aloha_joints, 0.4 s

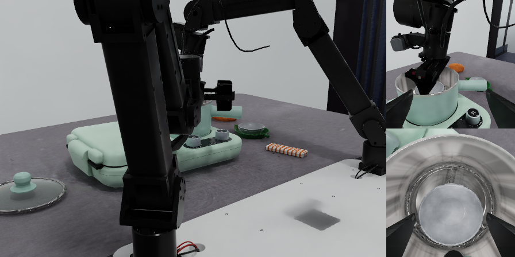R joints 34 124 116 -70 1 0, 392 -50 117, 16 10 -98, 55 -84 0, 87. L joints -51 72 16 58 -5 2, 245 29 194, 69 -72 -1, -72 -69 0, 87. Camera -440 593 361, 75 -61 -27, -63 -78 0
[-0.884, 1.265, 0.281, 1.004, -0.089, 0.032, 1.00, 0.588, 2.158, 2.026, -1.222, 0.010, -0.003, 0.99]

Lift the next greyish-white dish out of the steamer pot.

[-0.884, 1.265, 0.281, 1.004, -0.089, 0.032, 1.00, 0.590, 2.173, 2.051, -1.244, 0.013, -0.002, 0.74]
